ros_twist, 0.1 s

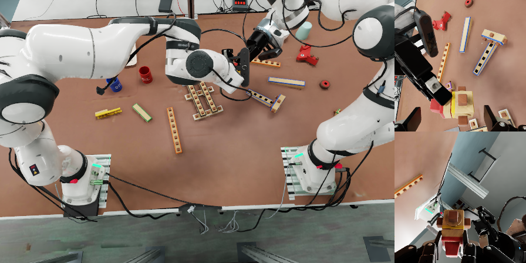R 322 -173 307, -72 66 -21, -52 -33 79, 31. L 298 -157 315, 49 -43 -75, -84 -1 -54, 88. Camera -257 11 1030, 39 -1 -92, -5 -100 -1

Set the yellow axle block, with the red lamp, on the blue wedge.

right_twist: {linear: {x: 0.000, y: 0.000, z: 0.000}, angular: {x: 0.00, y: 0.00, z: 0.00}}
right_gripper: {position: 0.000}
left_twist: {linear: {x: 0.014, y: -0.014, z: -0.018}, angular: {x: 0.00, y: 0.00, z: 0.00}}
left_gripper: {position: 0.088}
